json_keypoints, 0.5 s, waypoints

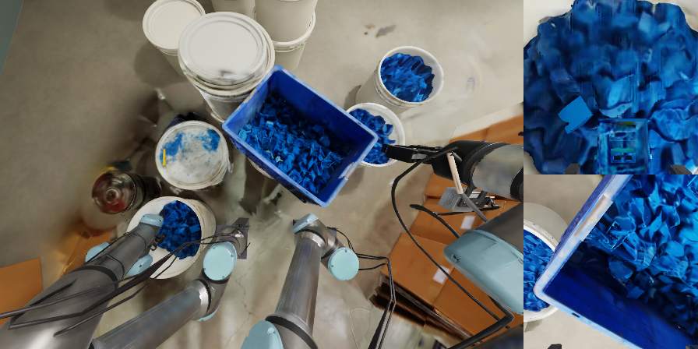R 379 -289 927, 47 1 -88, 1 100 2, 87. L 15 660 445, 0 0 -100, 33 94 0, 66. Camera 248 74 1308, 13 1 -99, 2 -100 -1
{"right": {"points": [322.3, -290.4, 1032.6, 378.2, -342.6, 925.8, 379.3, -235.7, 927.6]}, "left": {"points": [14.8, 659.5, 564.8, 29.4, 700.1, 444.9, 1.2, 619.3, 444.7]}}

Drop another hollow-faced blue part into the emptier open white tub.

{"left": {"points": [166.9, 556.6, 652.4, 181.0, 597.8, 532.6, 154.1, 515.9, 532.3]}}
